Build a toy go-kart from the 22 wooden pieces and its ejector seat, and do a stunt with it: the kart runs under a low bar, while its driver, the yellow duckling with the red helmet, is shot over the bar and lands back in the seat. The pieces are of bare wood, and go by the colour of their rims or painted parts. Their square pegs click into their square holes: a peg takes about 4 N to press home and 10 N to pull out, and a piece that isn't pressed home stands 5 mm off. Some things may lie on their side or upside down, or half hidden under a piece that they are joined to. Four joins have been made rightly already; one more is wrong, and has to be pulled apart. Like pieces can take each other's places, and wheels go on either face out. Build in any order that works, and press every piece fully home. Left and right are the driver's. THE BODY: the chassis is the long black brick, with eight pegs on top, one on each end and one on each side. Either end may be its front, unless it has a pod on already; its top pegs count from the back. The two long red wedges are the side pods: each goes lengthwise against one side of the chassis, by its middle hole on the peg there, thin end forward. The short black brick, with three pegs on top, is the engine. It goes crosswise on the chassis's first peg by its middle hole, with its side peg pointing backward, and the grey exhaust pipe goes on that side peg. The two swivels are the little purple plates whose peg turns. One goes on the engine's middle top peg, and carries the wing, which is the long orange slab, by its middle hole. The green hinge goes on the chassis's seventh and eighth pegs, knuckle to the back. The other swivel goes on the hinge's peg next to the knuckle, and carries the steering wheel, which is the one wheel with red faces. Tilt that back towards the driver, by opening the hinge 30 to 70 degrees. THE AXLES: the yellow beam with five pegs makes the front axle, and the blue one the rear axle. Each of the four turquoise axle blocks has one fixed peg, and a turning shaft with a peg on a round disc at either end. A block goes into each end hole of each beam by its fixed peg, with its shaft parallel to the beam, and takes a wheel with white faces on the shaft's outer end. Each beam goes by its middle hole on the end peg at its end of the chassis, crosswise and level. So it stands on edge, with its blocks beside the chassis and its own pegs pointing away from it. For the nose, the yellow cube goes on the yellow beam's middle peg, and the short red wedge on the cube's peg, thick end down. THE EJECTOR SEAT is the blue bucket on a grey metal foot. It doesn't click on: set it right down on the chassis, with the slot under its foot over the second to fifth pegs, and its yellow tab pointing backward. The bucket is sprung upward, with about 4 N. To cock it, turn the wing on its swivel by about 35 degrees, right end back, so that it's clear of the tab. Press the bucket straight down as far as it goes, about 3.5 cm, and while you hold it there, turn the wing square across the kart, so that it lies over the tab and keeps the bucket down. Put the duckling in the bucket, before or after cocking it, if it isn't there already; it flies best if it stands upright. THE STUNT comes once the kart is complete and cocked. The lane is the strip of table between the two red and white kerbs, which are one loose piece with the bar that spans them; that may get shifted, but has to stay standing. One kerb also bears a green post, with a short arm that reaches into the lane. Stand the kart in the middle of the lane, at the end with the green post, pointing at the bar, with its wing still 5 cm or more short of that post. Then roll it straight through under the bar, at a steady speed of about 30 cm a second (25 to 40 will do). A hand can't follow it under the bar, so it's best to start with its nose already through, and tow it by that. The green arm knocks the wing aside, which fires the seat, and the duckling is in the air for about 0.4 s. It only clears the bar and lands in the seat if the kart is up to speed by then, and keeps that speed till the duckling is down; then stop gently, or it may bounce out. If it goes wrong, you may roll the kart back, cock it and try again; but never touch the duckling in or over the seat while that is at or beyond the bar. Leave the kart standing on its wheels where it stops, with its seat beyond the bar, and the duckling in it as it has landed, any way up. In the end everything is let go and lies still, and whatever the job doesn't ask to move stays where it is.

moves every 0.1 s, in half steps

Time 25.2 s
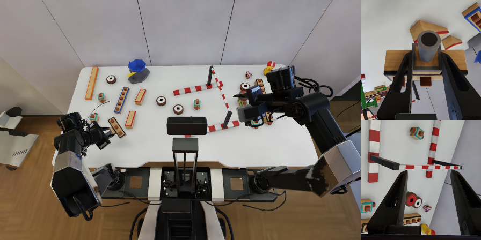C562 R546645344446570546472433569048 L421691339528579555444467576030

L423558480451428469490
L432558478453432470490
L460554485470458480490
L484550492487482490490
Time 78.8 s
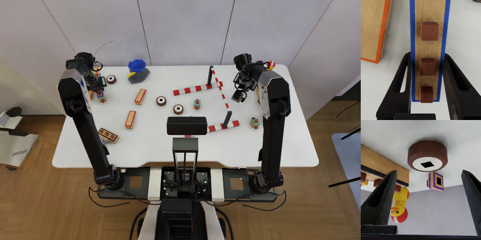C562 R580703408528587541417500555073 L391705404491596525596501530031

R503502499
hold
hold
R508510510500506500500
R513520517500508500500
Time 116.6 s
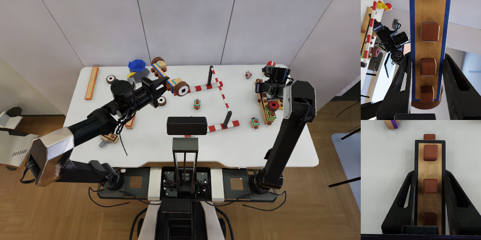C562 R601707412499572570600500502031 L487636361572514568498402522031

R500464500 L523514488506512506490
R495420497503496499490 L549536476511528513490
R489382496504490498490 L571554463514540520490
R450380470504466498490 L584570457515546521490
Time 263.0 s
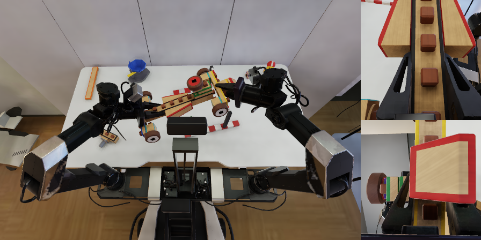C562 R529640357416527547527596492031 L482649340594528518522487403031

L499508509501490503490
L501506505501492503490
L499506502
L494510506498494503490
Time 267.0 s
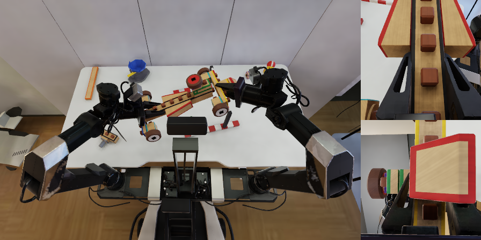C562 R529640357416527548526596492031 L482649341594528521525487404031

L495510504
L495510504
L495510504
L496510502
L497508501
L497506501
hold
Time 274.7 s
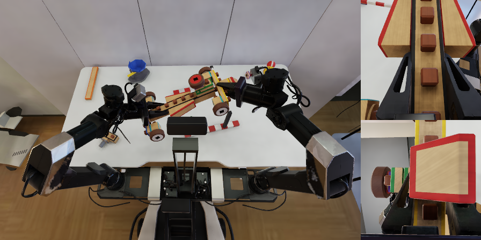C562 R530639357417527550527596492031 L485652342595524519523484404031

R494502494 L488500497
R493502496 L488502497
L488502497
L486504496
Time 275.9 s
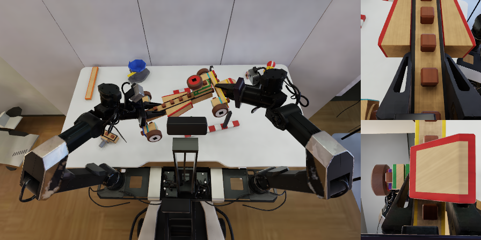C562 R529640356416527547527596492031 L482650341593530523527488404031

L498496499
L498496499
hold
hold
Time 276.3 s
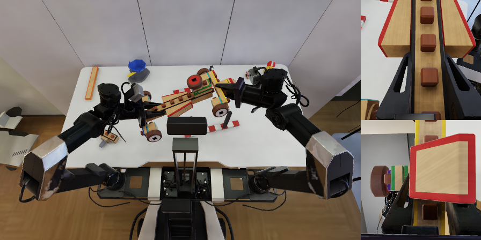C562 R529640356416527547527596492031 L482650341593529523527488404031

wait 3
L502506501499502495490
L502510504497506489490
L502518508496506488490
L500520512495502492490
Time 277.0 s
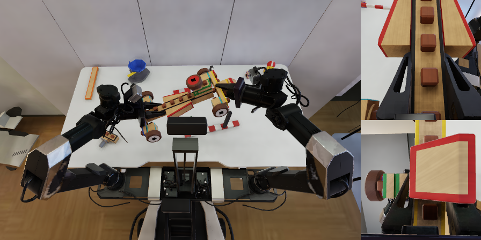C562 R529640356416527547527596492031 L483650341596523518521487403031

L504518509
L506510506
L505506503
L503506502
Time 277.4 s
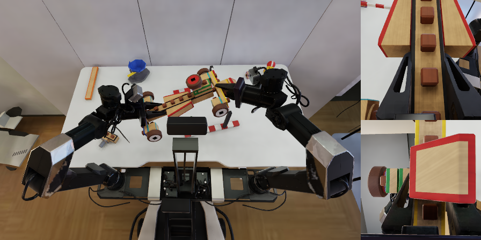C562 R529640356416527547527596492031 L483651342596522519522486403031

L502504501
L501504503
L502504501
L502504501
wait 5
L502500501
L504498500
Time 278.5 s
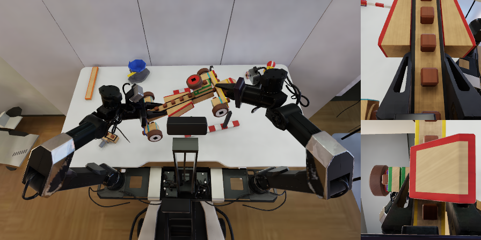C562 R529640356416527547527596492031 L483652342596522519522485404031

L506498501
L508496502
L508494502
L508494502
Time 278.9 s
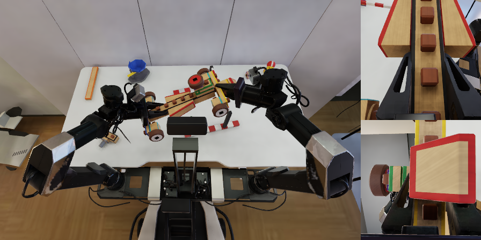C562 R529640356416527548527596492031 L485652342596523519522485404031

L504494500
L502496501
L502496501
L502496501
L500496500
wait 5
R495504497497496501490 L504494500
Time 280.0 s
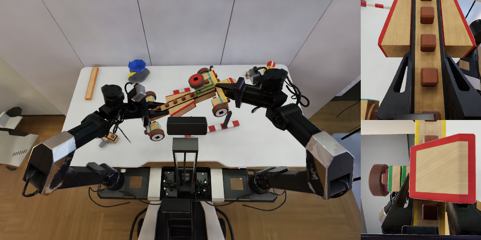C562 R529639356416527548526596492031 L485651342596523519522485404031

R491508492497494501490 L507490500503502499490
R488510488496492500490 L509488501504502498490
R486514485493490500490 L512486500505502496490
R484514484493490500490 L511480497507500500490
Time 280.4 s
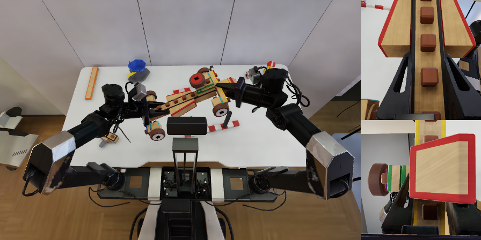C562 R529639356416526547526596493031 L486651343596523519523485404031

R482514483493488500490 L512474496508500502490
R484514484494490499490 L509476496507500500490
R485512486495490501490 L510488499504502493490
R483512485495490501490 L512498503501504487490
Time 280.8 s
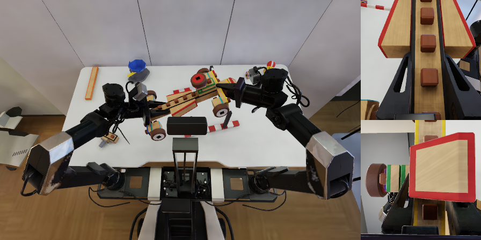C562 R529639356416526547526596493031 L486650342595523520524485404031

R483514485493490500490 L512502503502504485490
R484512484493490500490 L509496508505508491490
R482510483495488501490 L504486512505510499490
R482506483495488501490 L507478509510506503490
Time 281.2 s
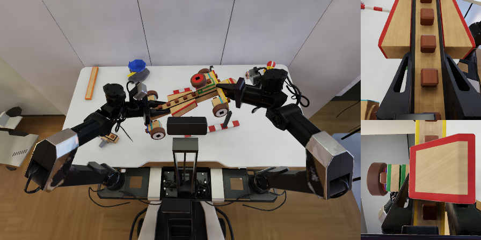C562 R529640356416527548527596492031 L487651344596521517521484404031

R481508482495488501490 L509474501511502504490
R482508483495488501490 L510482494507500500490
R482508483495488501490 L510490492503498495490
R487506487497492501490 L507496492500500496490
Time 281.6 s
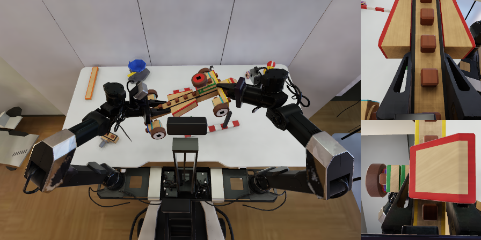C562 R530640357416527548526596492031 L487650343596523519522486404031

R489504491497494501490 L505498496
R493500496500496500490 L504500498501500498490
R495500497 L501500498
R497498501500500500490 L499504497497500501490
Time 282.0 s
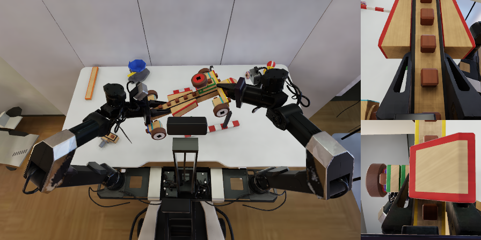C562 R530640356416527548527596492031 L487650343596522519522485404031

R501496505502502501490 L499506497
R501496505 L498506499
R500496504 L498506499
L499506497
L499506497
L499506497
L499506497
L499506497
L499504497
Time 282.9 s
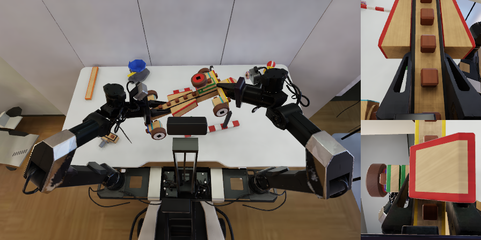C562 R529640357416527548526596492031 L487650343596522519523485404031

L499504497
L499504497
L499504497
L499504497
L501504498
L501504498
L501504498
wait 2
R504496505502504501490 L497502501496502502490
R509494508503506499490 L496504502492502505490
R509496508503506499490 L497506498492500505490
R508496507 L500508493493496503490
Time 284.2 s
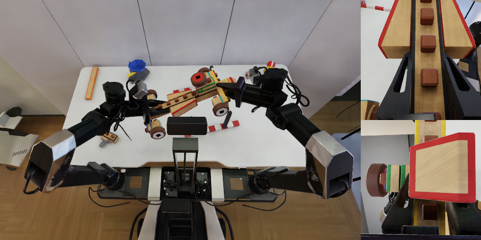C562 R529639357417527548526596491031 L487650343595524519523484404031

R508496507 L500512493499494502490
R507496504 L500514496504496500490
R507496504 L498512499502500501490
R507496504 L496508502497502501490
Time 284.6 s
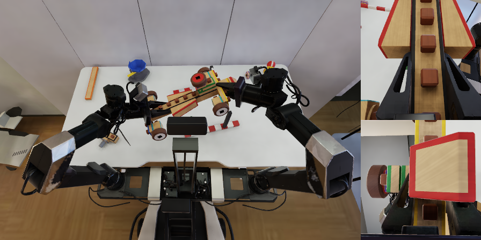C562 R529639357417527548526596492031 L487650343595522520524485404031

R507498504 L496508502
R507498504 L497508501
R507496504 L497506501
R507496504 L497506501
R507496504 L497506501
R507498504 L497506501
R507496504 L497506501
R507496504 L498506499
R503500499502500501490 L500502500
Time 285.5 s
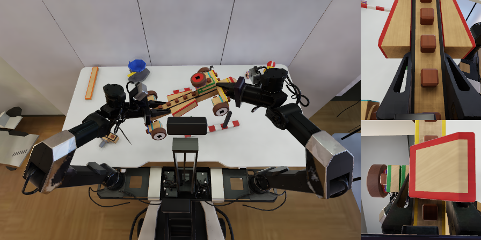C562 R529639357417527548526596492031 L487650343595522520523485404031

R500502496500498500490 L500500500500502500490
R497504493498496499490 L503498499
R497502493498496499518
R497502493499498502518
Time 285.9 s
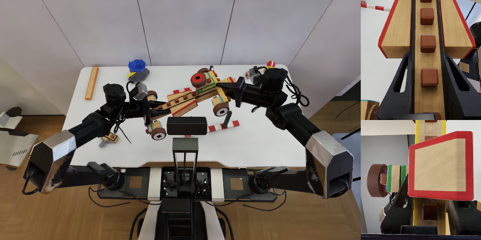C562 R529639357416526548526596492040 L487651343595523519523484404031

R497502493499498502516
R497508493 L501496503
R497510493 L501494503
R499510495 L501494503
R499510495 L500494500
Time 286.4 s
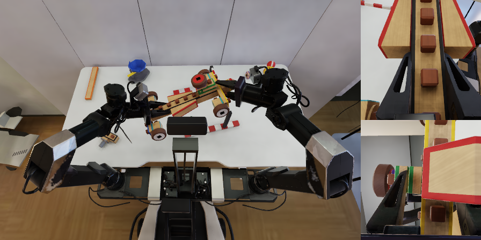C562 R529639357417525549525596493049 L487651343595524518523483404031

R499508495 L499494502
R498508496 L499494502
R499506497 L501494503
R500506500 L501494503
R500504500 L501494503
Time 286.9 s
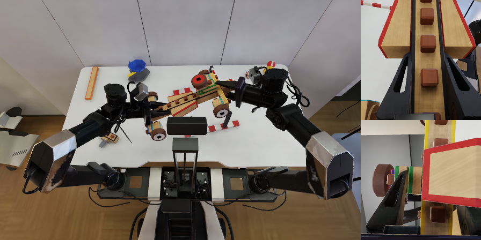C562 R529639357416526548525596493049 L487651342596524518522483404031

L500494504
L498496503
L498496503
L499496502
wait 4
L485504505
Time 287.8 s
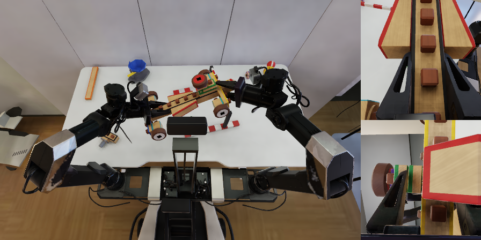C562 R529639357416526548525596493049 L487651343596523518522484404031

L469510512499496502490
L438542521490490506490
L416572527481486508490
L404596524469484509490
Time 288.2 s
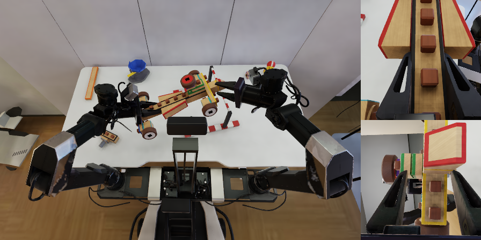C562 R529640357416527548526596491049 L478655345595524520524483404031

R500496500 L400608524456482511490
R499496497 L416580520455488506490
L431548522461492500490
L444524527467498497490
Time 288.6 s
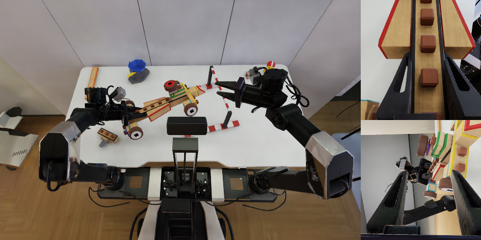C562 R529640357416526548526596492049 L461669350591534521533466412031

L451518531467498497490
L467534559472504504490
L480546584481512512490
R513496494 L505552608501512517490
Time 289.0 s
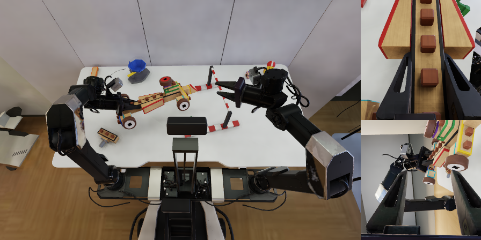C562 R529639356416526547526596492049 L453675364588544516534464413031

R525492485 L525552615520510517490
R552494491500500496500 L543546600535510512490
R571498498501498494500 L546546586538508506490
R567526544499498490500 L554544553536508503490
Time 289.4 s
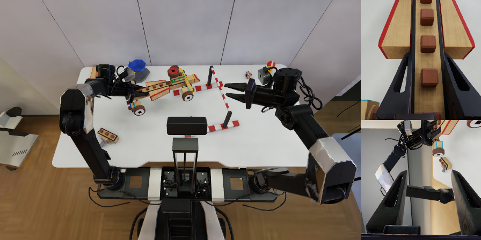C562 R538639354415528545529596496049 L459682386584547527533495406031

R552552585498496487500 L559540526532510501490
R544574606493494489500 L565548453514516499490
R545576604491494492500 L565556399498518499490
R544566594496496495500 L559572386486516501490
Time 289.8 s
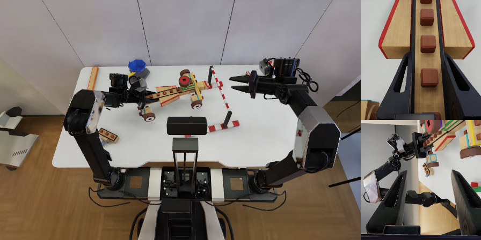C562 R546650372415534540536593498049 L471691380586544526526506404031

R543562588497496498500 L554578406487512502490
R532548563 L536564447490508501490
R523532544497498501500 L523554469491506499490
R512512519 L511532486491502499490
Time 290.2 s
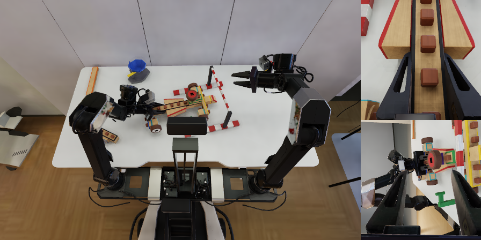C562 R551658383414535537537593498049 L477700372587545522522504403031

R507504509 L504518489493502500490
R503502502 L503510488493502500490
L503508488494502499490
L501508487494502499490
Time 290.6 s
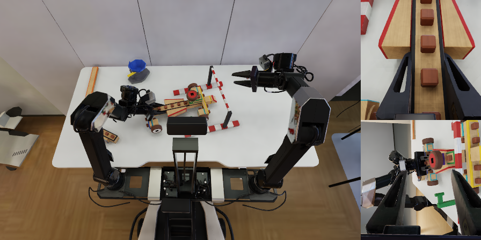C562 R552658383414535537537593498049 L478701372587545522523504403031

L501510487495502501490
L502508489
L501504494
hold
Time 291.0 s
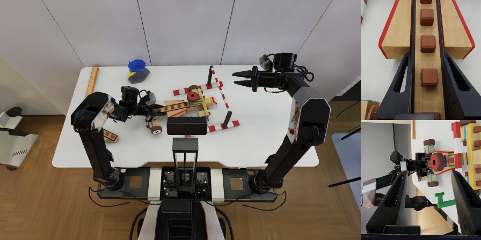C562 R552658383414535537537593498049 L478702371587546520522502402031

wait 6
L499504495
L499508490497500501490
L498510487
L500506493
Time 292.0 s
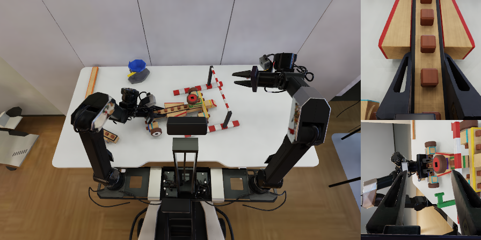C562 R552659383414535537537593498049 L478704369586547519522500402031

L499506497
L501510503
L501512503
L499512502
